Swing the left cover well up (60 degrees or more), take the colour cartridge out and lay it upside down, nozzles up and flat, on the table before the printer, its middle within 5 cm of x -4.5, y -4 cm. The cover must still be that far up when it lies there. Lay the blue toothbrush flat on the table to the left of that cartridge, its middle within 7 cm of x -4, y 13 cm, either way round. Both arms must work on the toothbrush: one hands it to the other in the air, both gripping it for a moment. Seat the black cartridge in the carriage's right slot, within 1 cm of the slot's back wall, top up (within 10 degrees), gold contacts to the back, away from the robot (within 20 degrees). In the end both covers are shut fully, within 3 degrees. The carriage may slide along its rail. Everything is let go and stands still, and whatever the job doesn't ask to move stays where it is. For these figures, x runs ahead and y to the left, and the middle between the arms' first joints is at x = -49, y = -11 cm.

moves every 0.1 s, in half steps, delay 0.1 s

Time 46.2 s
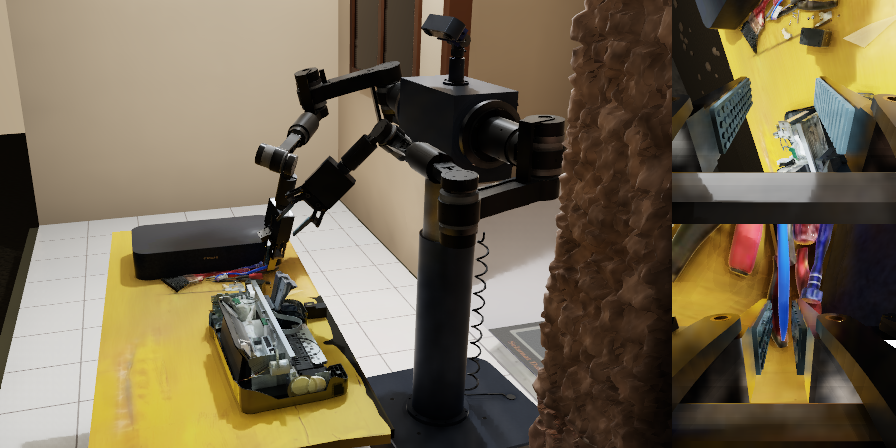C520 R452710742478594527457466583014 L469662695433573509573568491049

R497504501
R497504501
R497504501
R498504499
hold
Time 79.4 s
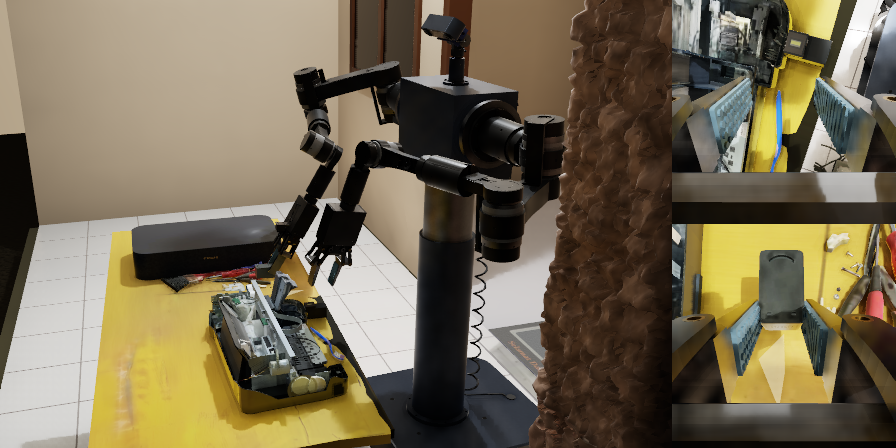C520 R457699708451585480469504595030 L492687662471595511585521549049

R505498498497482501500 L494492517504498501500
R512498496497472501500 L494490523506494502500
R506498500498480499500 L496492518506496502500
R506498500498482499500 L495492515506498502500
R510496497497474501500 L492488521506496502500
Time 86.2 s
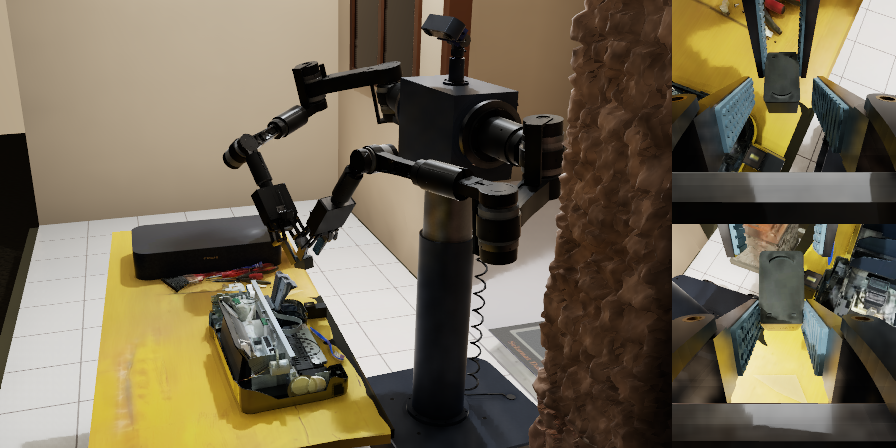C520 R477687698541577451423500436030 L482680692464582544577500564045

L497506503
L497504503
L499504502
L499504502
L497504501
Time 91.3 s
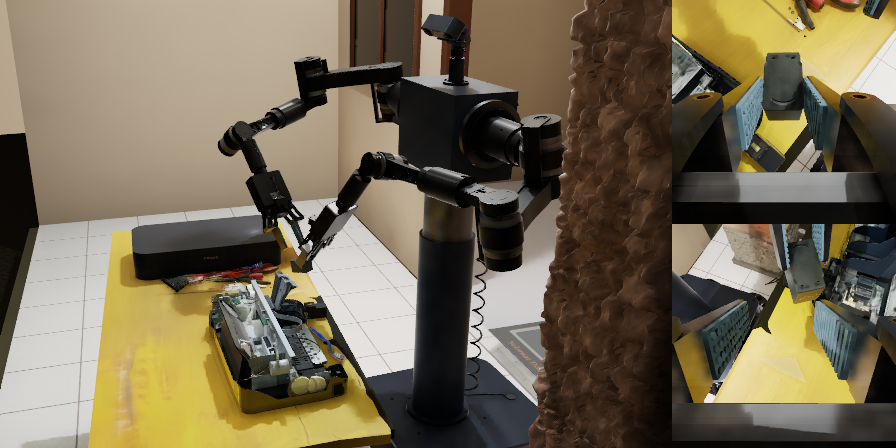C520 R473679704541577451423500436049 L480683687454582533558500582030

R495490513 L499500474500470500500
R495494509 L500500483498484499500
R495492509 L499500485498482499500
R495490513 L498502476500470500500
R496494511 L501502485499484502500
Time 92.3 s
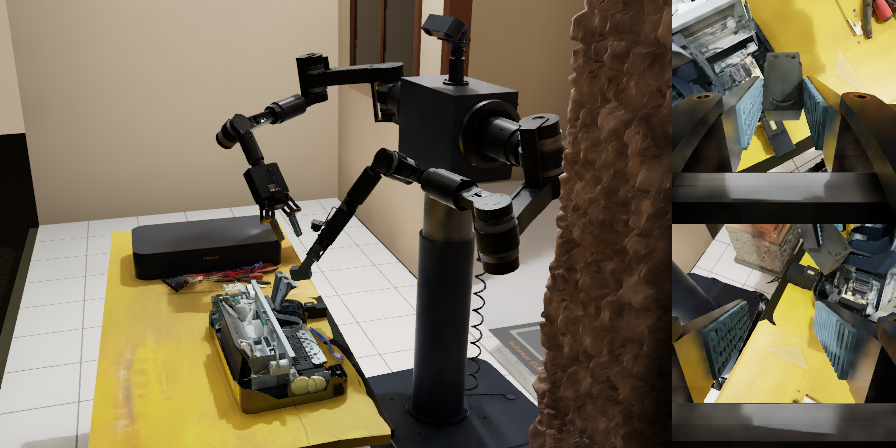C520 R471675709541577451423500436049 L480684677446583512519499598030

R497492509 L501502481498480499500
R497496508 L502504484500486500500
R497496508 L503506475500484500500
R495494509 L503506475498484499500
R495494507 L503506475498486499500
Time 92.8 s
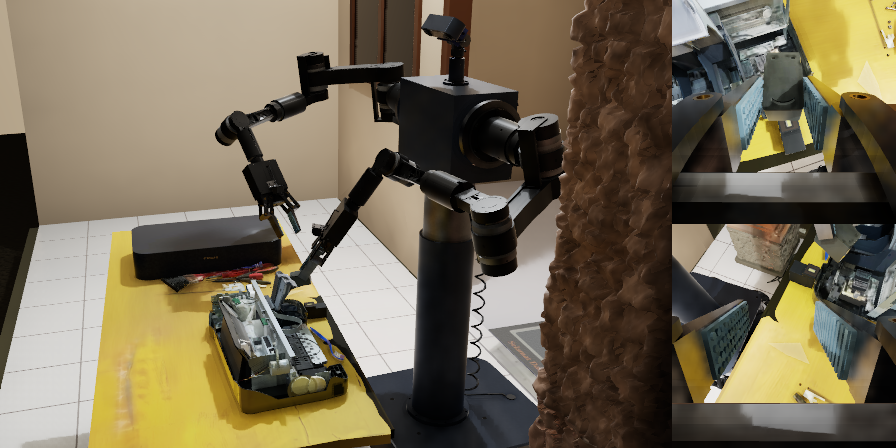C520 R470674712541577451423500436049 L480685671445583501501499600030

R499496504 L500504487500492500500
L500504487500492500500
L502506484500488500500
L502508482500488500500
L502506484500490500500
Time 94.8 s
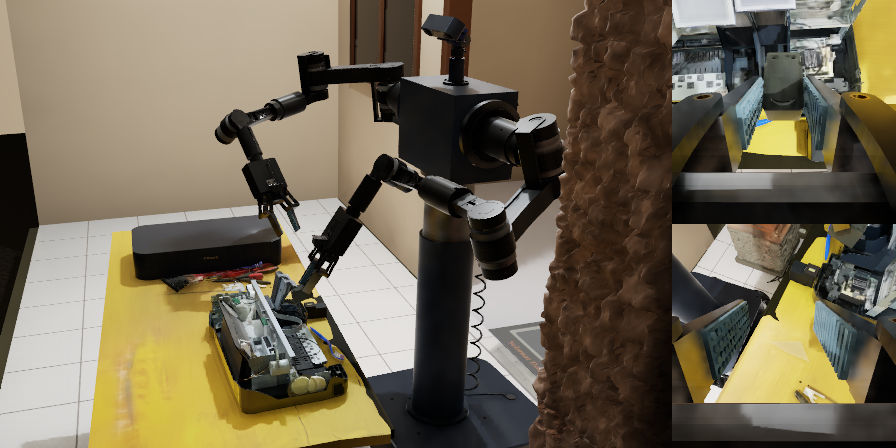C520 R470673713541577451423500436049 L481689660447584487475500597030

L501502496500498500500
L501502496500496500500
L499502496
L499502496500498500500
L500500494500496500500
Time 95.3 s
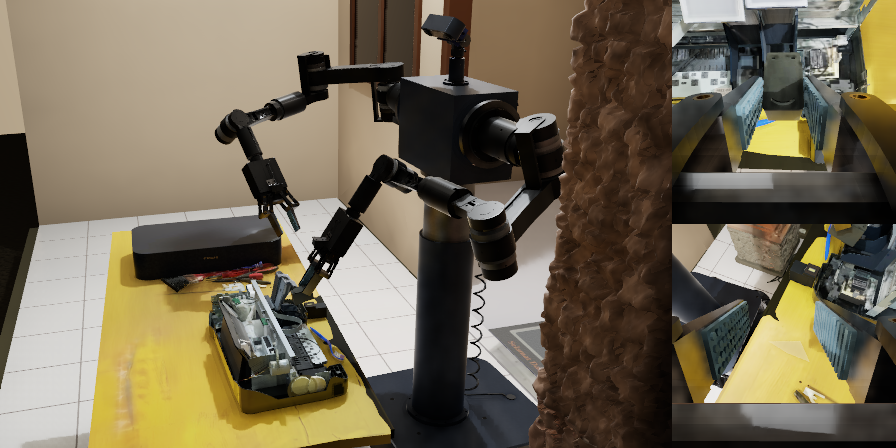C520 R470673713541577451423500436049 L482690658447584485472500596030

L499500496
hold
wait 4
L498502499499500504500
L497504497497500508500
L497506497497500508500
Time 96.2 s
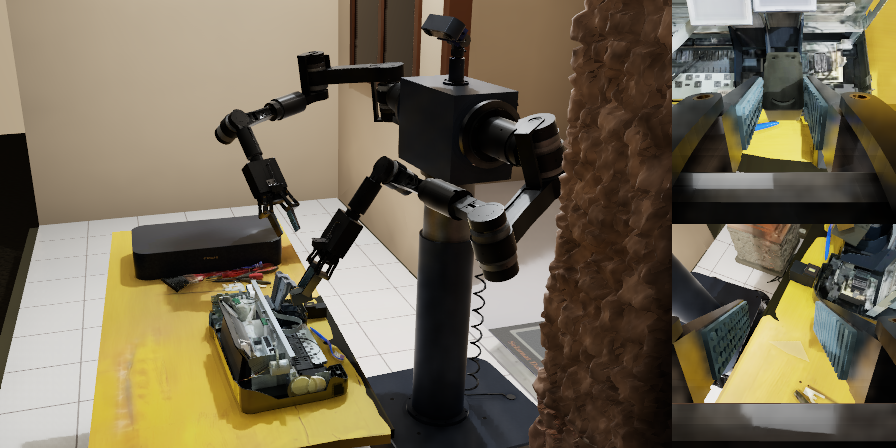C520 R470673713541577451423500436049 L481690657445582483471500596030

L494506498497500509500
L494504498497500508500
L496504499497500508500
L498504499500498506500
L498504499501500504500
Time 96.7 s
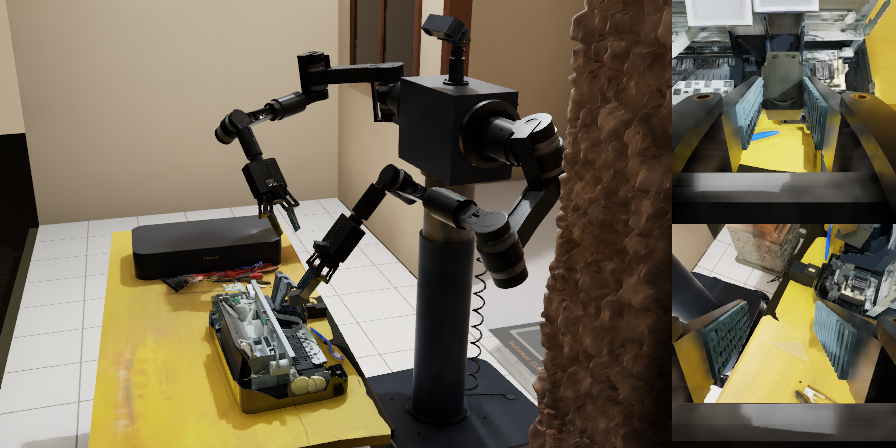C520 R470673713541577451423500436049 L480691657440578481470500595030

L497502497498500506500
L497502497497500508500
L496504499497500508500
L498504499498500506500
L498502499498500506500
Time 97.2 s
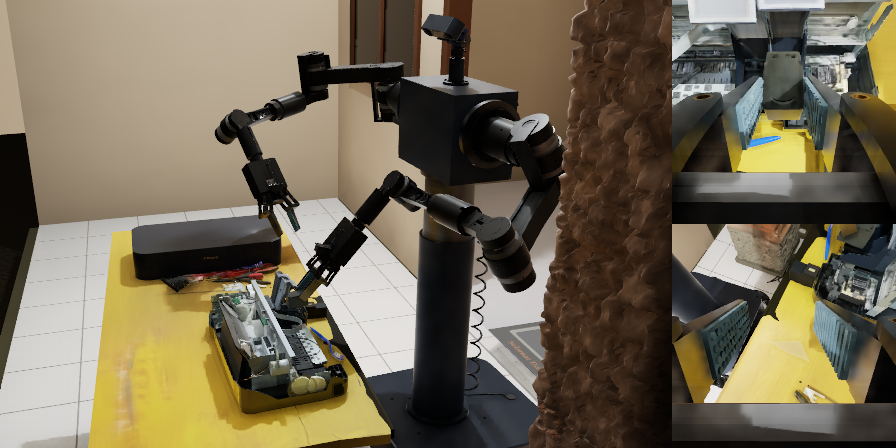C520 R470673713541577451423500436049 L479692656436574480470500595030

L497502497498500506500
L496504499498500506500
L496504499497500508500
hold
hold
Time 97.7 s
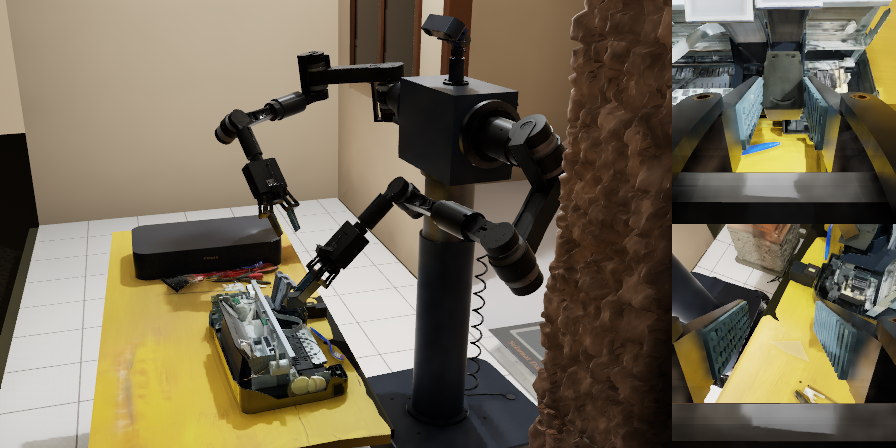C520 R470673713541577451423500436049 L478693656433571479471500596030

hold
hold
hold
hold
hold
hold
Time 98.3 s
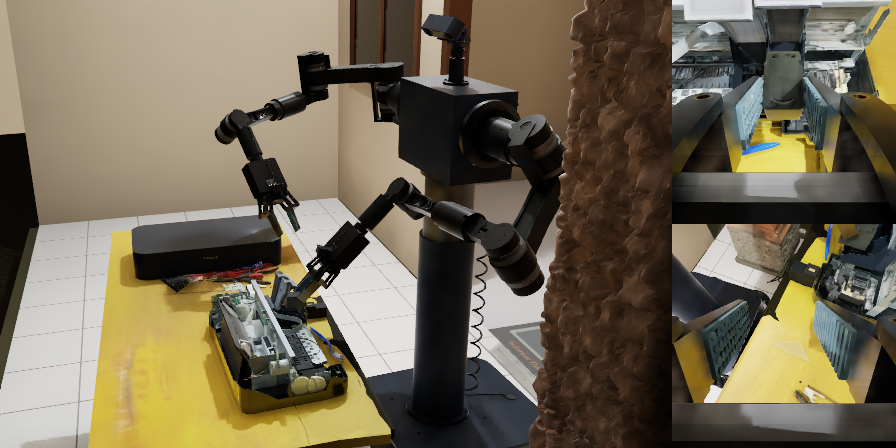C520 R470673713541577451423500436049 L478693656432571479471500596030

L494502498
L488506498
L489508496
L489506496
L491506497
L492506499
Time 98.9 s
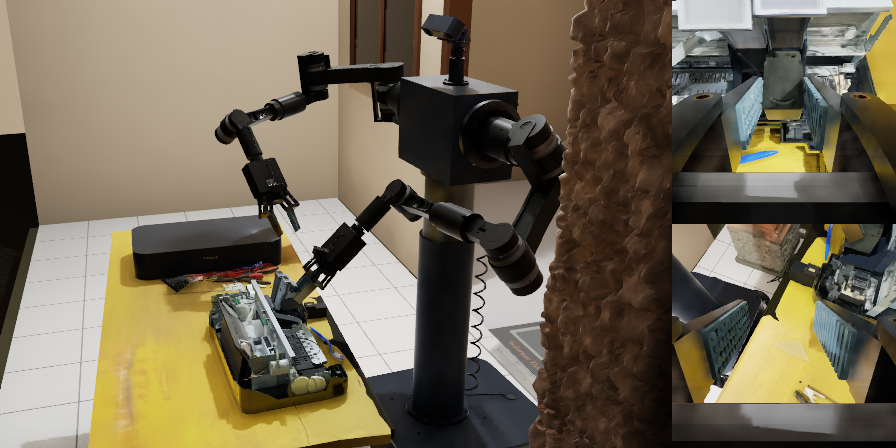C520 R470673713541577451423500436049 L476693656432570479471500596030

L491508497
L489508496
L487510495
L485512495
L485514495
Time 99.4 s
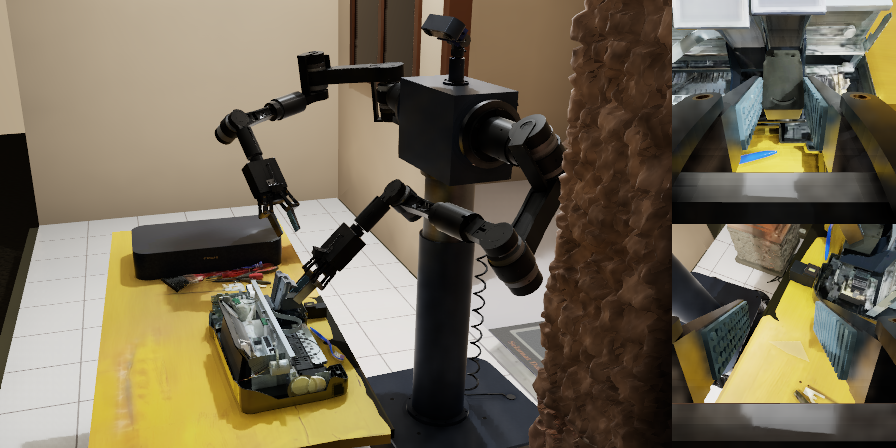C520 R470673713541577451423500436049 L476694656432570480471499596030

L483516494
L492506497
L496502499
L496502499
L496502499
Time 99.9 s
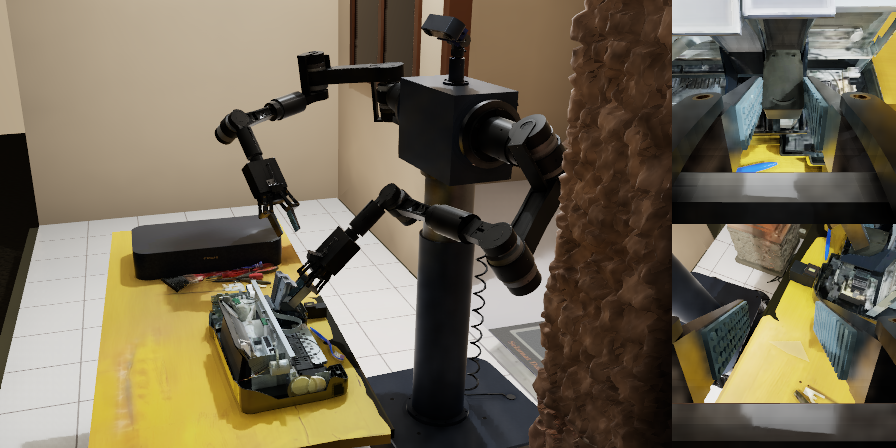C520 R470673713541577451423500436049 L472696655432570479471499596030

L496504499
L499504497
L499504497
L496504499
L496504499
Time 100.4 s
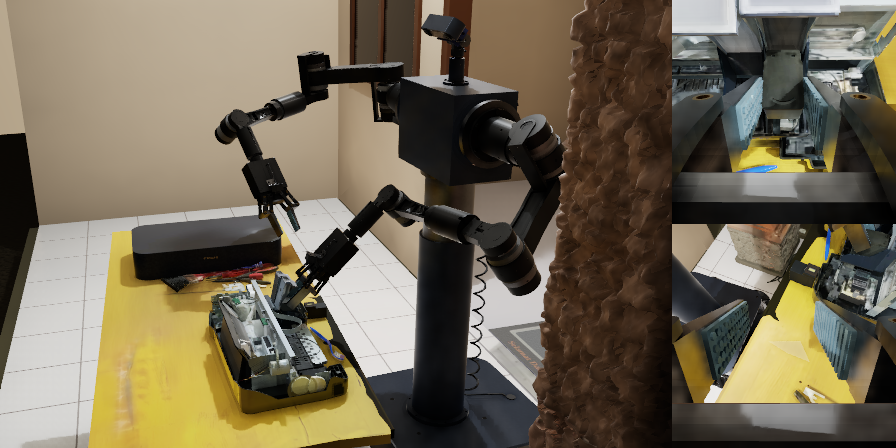C520 R470673713541577451423500436049 L471696654432570479471499596030

L496502499
L498502499
hold
hold
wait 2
L501500498500500500514
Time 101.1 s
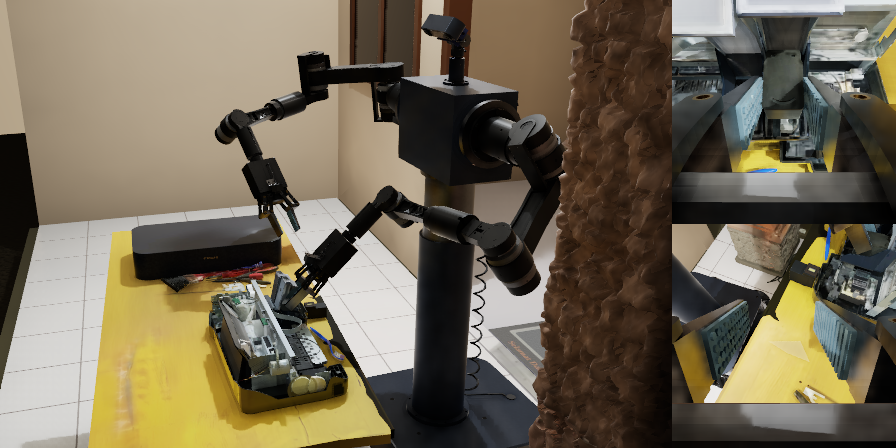C520 R470673713541577451423500436049 L471697654432570479470499596030

L501500498500500500511
L499500502500500500508
hold
hold
hold
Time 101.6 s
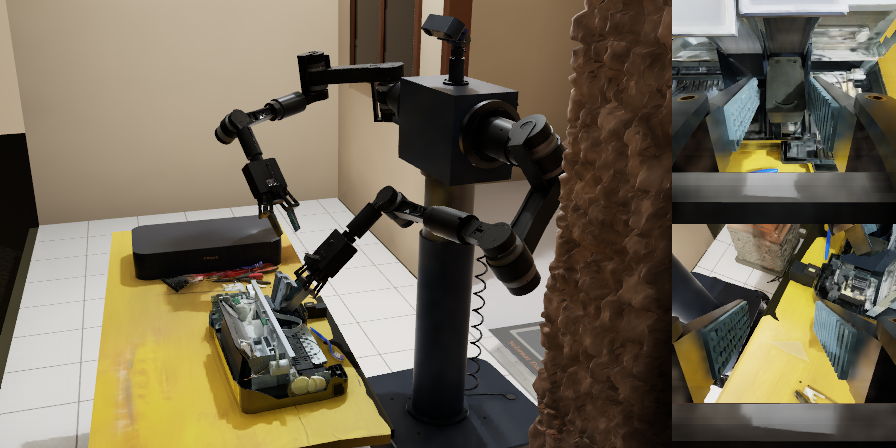C520 R470673713541577451423500436049 L471697654432570479470500595039

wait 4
L508492501
L516484504
L519480507
L515484505
L514482503
L515478501501500498500
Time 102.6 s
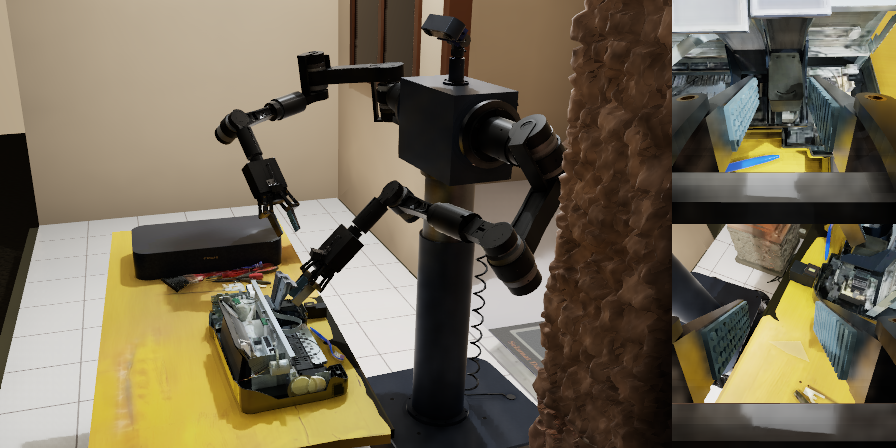C520 R470673713541577451423500436049 L475694655432570479471500596039

L515478501
L515478501
L509486499
L504484495501500496500
L505476493502500494500
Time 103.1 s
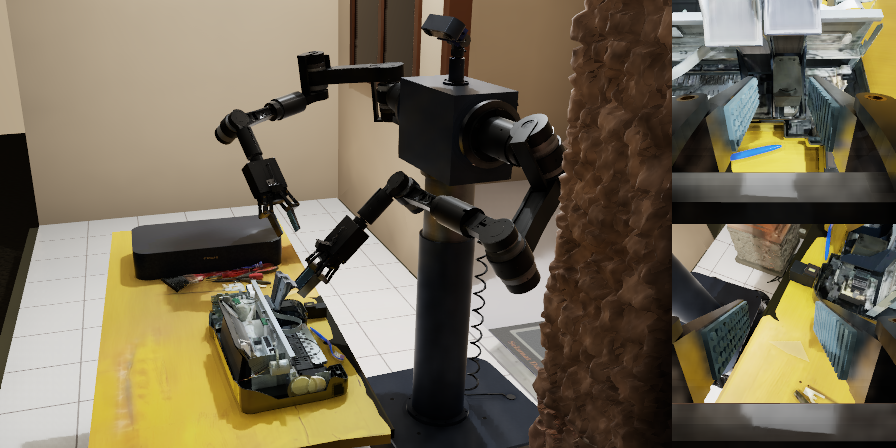C520 R470673713541577451423500436049 L478688655434572480470500596039

L505474491502500494500
L506474489502500494500
L506474489502500494500
L505474491502500494500
L505476493
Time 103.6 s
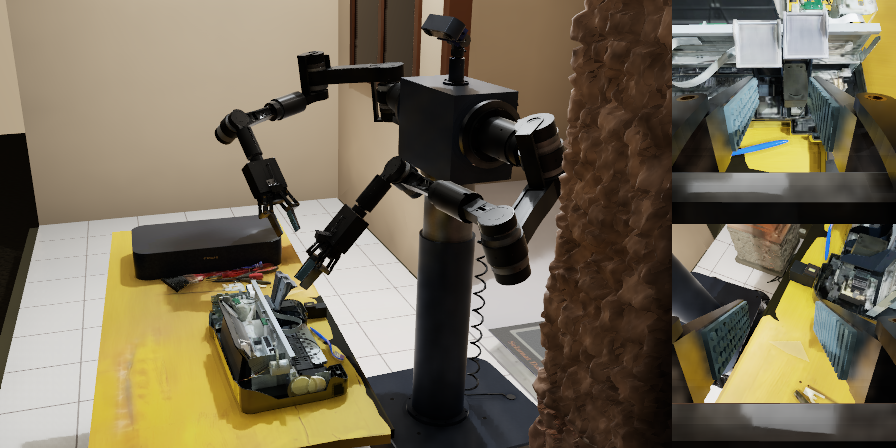C520 R470673713541577451423500436049 L480681653438576481470499595039

L502488494
hold
hold
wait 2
L492492499501500498495
L484482498500500500495
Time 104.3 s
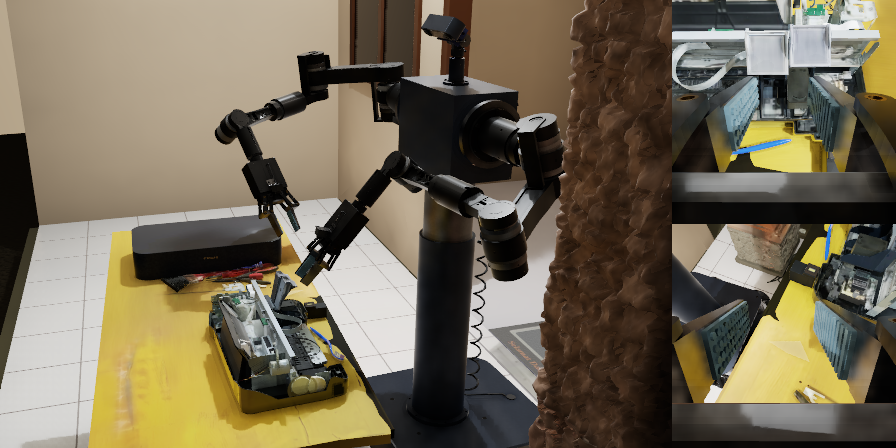C520 R470673713541577451423500436049 L480679652438577481470499595039

L480478497500500500491
L482480498500500500495
L481480495
L480480497
L482480498
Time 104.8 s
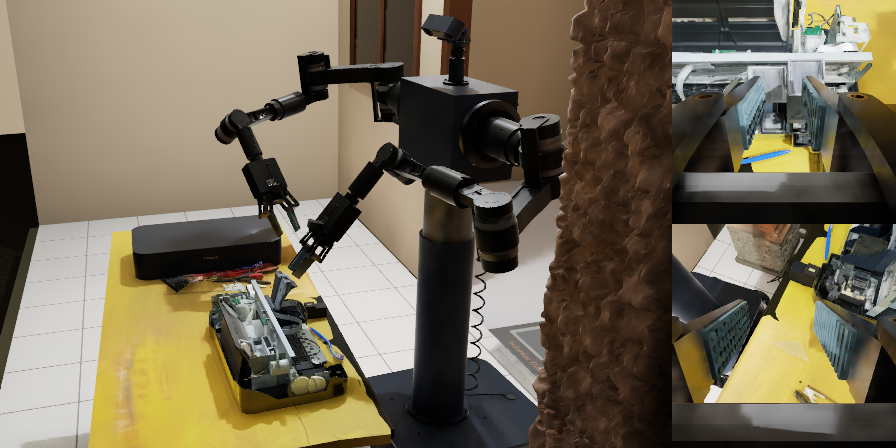C520 R470673713541577451423500436049 L475674651438576481470500595029

L485482499
L481494495
L475502493
L476504491
L475504493
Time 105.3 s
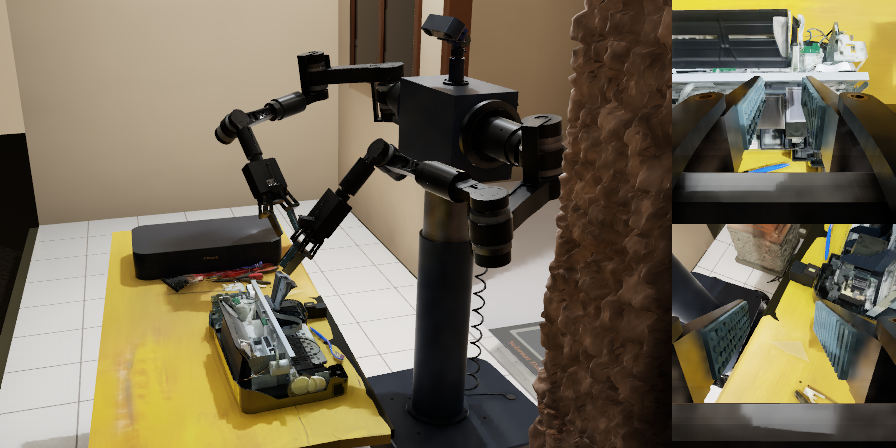C520 R470673713541577451423500436049 L469672649438576481470500595029

L473504492
L475504493
L475504493
L491514497
L506524502
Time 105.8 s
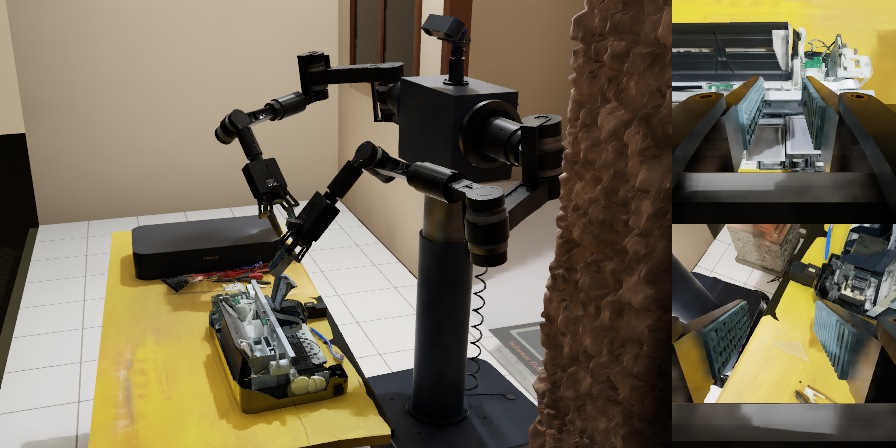C520 R470673713541577451423500436049 L463673647438576481470500595029

L509526503
L509526503
L516522504
L521516506
L523514506
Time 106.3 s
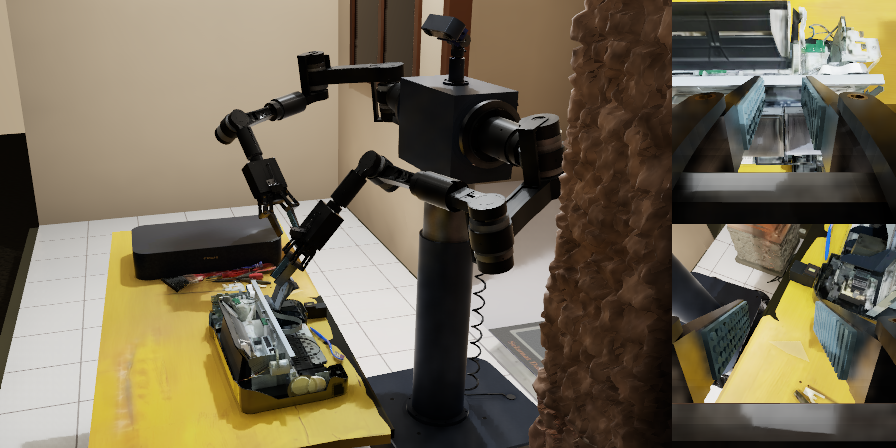C520 R470673713541577451423500436049 L466679649438576481471500596029

L523514508
L521514508
L518516504
L514518503
L511518504
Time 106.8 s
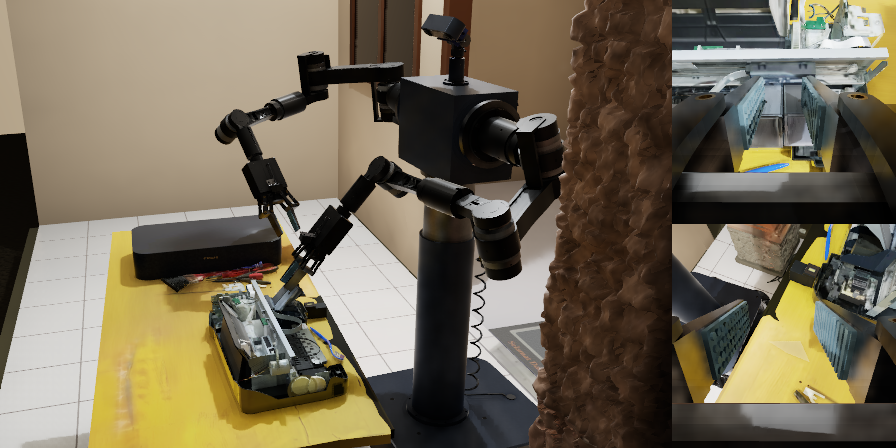C520 R470673713541577451423500436049 L472684650438576481471500596029

L511516504
L510516502
L510514502
L509512503
L506508502
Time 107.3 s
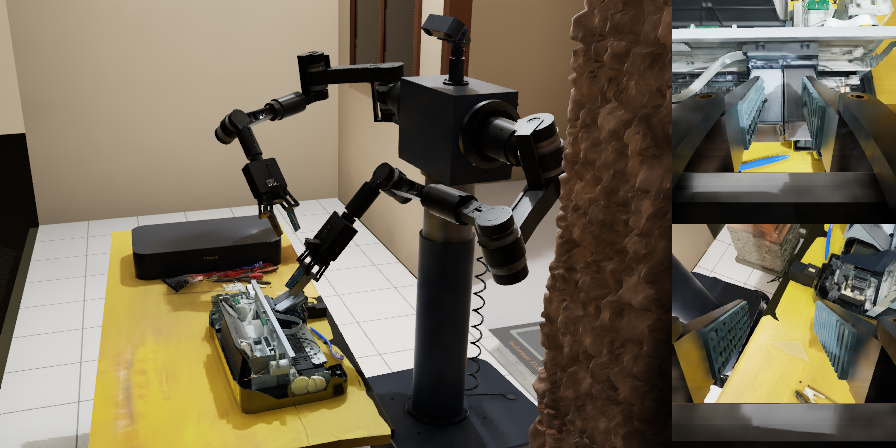C520 R470673713541577451423500436049 L474687651438576481471500596029

L502508501
L502510501
L504510501
L504508501
L502508501
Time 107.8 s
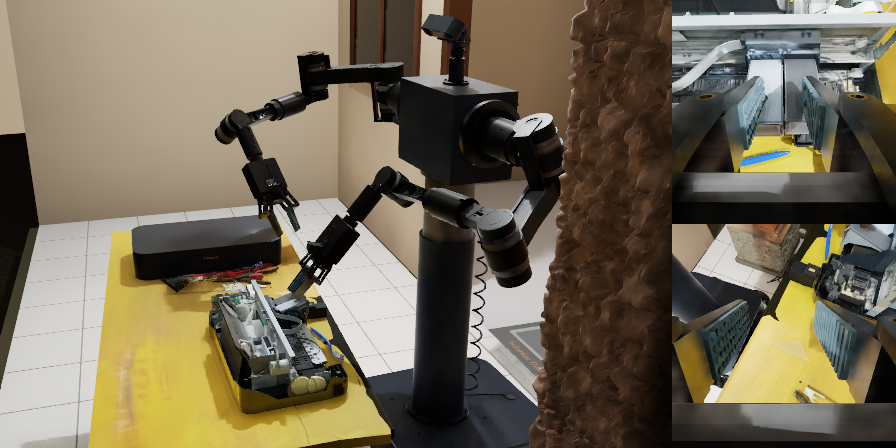C520 R470673713541577451423500436049 L475690651438576481471500596029

L502508501
L502506501
L502504501
L502504501
L500504500
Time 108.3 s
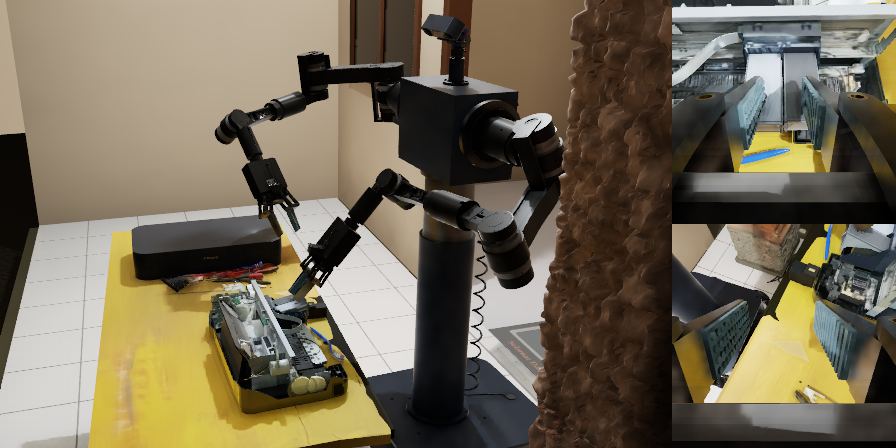C520 R470673713541577451423500436049 L476691652438576481471500596029

L500504500
L500506500
L500506500
L500504500
L500504500
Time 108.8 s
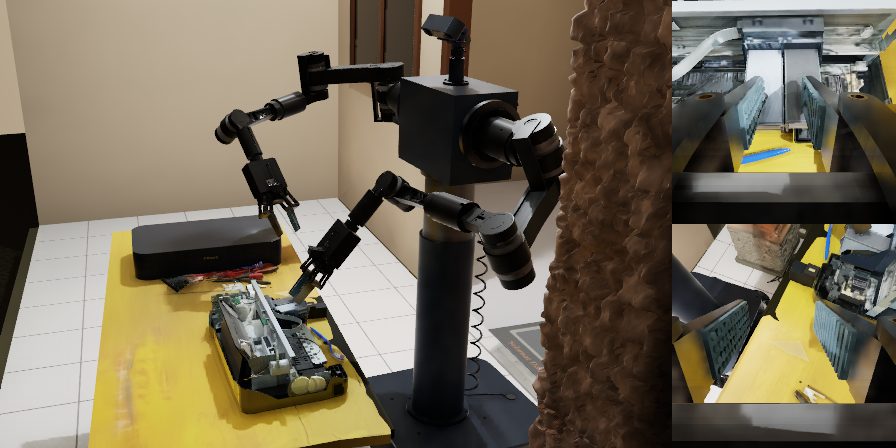C520 R470673713541577451423500436049 L476692652438576481471500596029

L502504501
L502504501
L500506500
L500506500
L502504501
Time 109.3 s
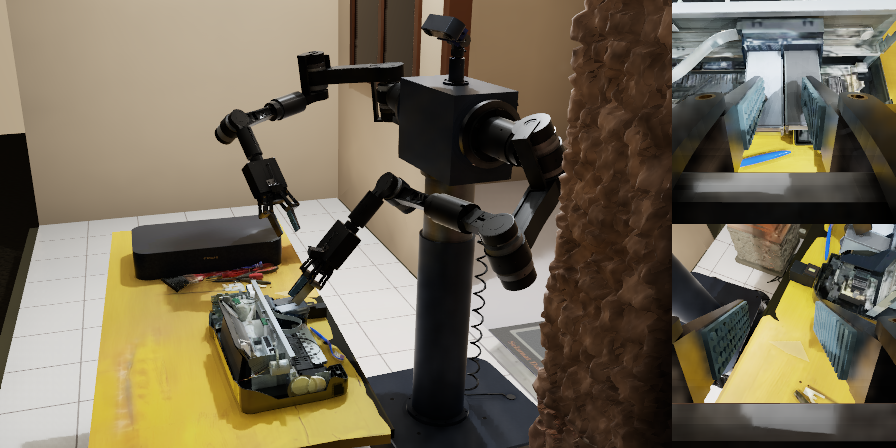C520 R470673713541577451423500436049 L475692652437576481471500596029

hold
hold
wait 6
L504492501501500498508
L506480502501500498508
L506474502500500500507
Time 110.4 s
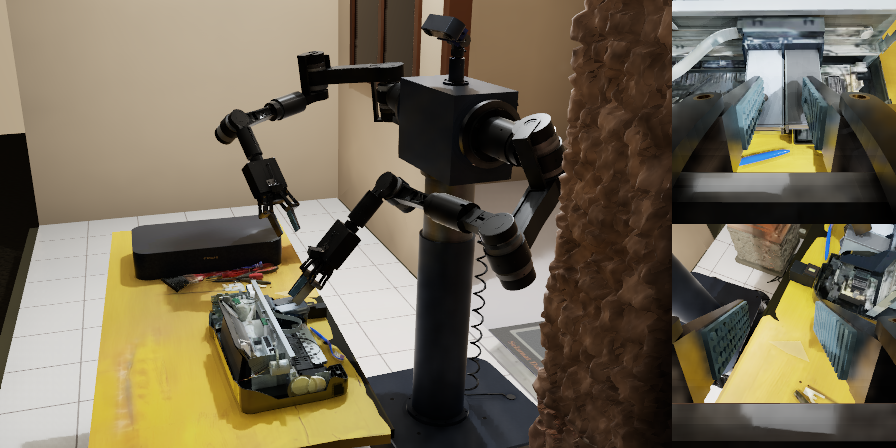C520 R470673713541577451423500436049 L476692652439577481470499595033

L506472502
L504484501
L504484501500500500526
L510478502500500500526
L512476502500500500518
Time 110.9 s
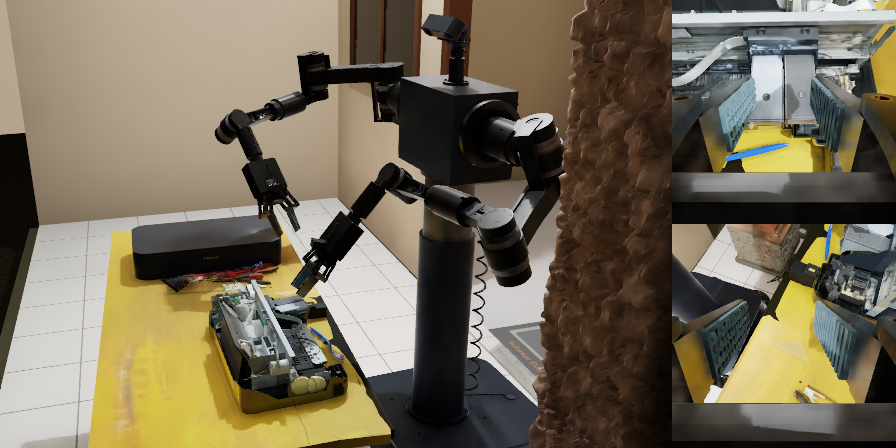C520 R470673713541577451423500436049 L478686652438577481471500596056

L511476504
L509474503
L508476501
L504488501
hold
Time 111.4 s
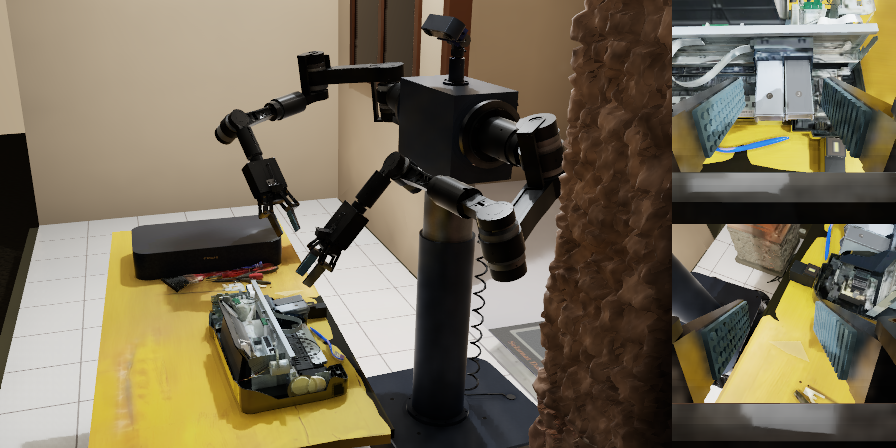C520 R470673713541577451423500436049 L480681653439577481471500596059

hold
hold
hold
hold
hold
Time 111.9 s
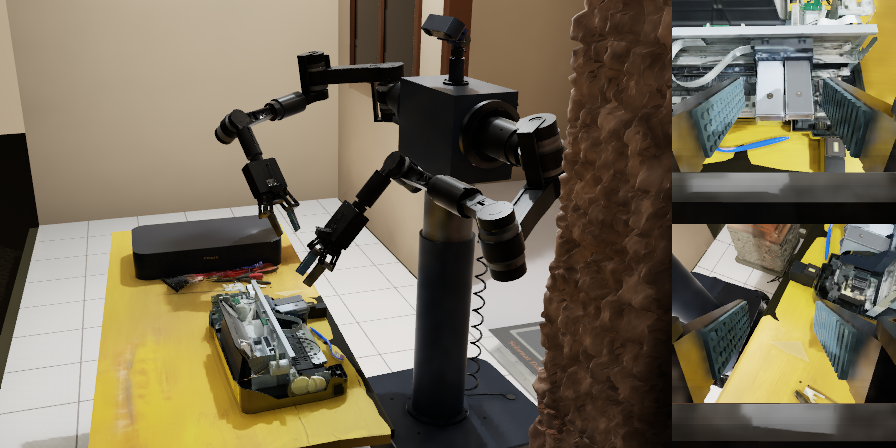C520 R470673713541577451423500436049 L480681653439577481471500596059

hold
hold
hold
hold
hold
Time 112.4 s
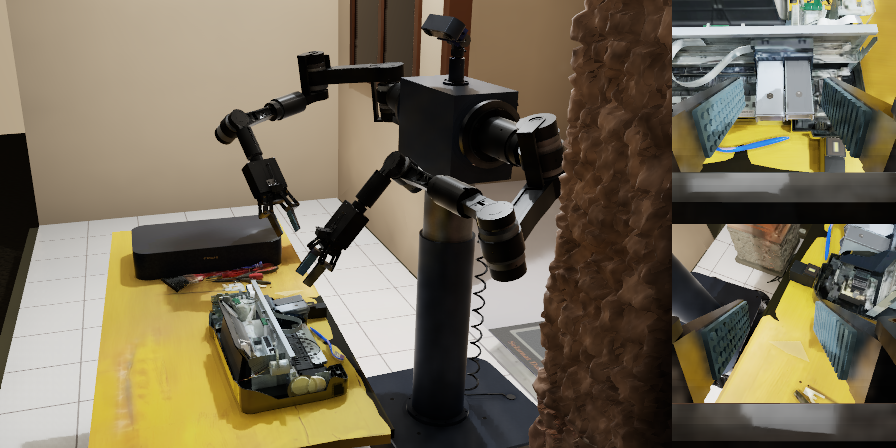C520 R470673713541577451423500436049 L480681653439577481471500596059

hold
hold
hold
hold
hold
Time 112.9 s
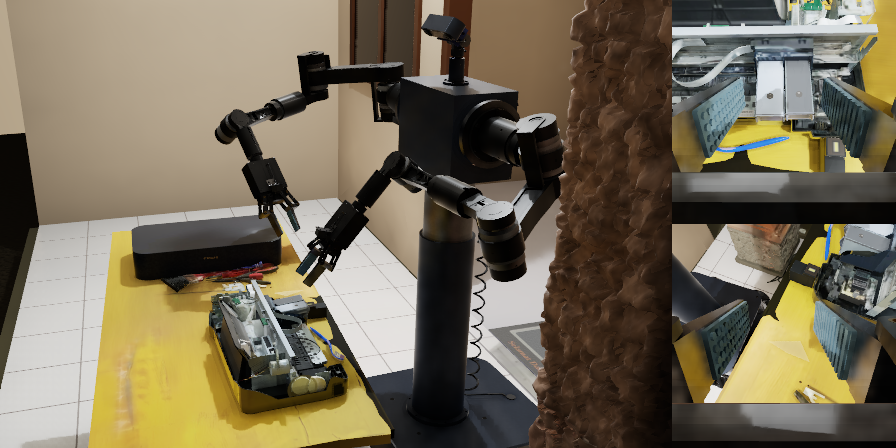C520 R470673713541577451423500436049 L480681653439577481471500596059

done
